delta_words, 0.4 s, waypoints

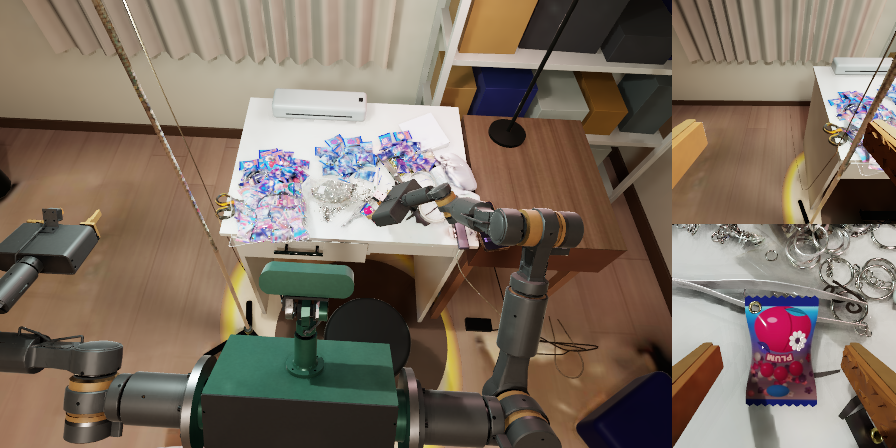R 138 1052 699, -49 81 33, 55 0 83, 54. L -524 727 464, 5 36 93, 100 -1 -5, 72. Camera 1091, 1 85 52, 100 -2 0

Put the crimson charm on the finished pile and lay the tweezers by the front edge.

R left 5 down 25 away 2 tipaway 0 close 1 L right 0
